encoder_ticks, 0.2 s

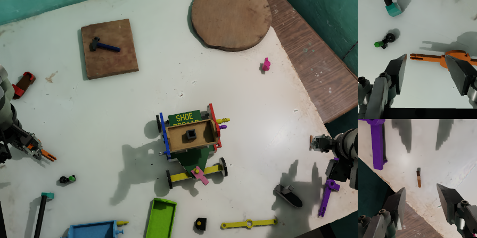R joints 36 29 -85 118 -30 20 -63, 430 -222 78, 25 -1 -97, 7 100 1, 44. L joints 105 60 -9 -87 78 -30 -43, 356 527 108, -18 2 -98, 39 92 -5, 52. Camera 183 140 922, 33 2 -94, 6 -100 0
2460,2383,1084,3389,1705,2274,1333,44,3245,2729,1950,1054,2940,1709,1562,52

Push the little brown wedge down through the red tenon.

2460,2383,1084,3389,1705,2274,1333,44,3292,2748,1952,1123,2940,1736,1522,51
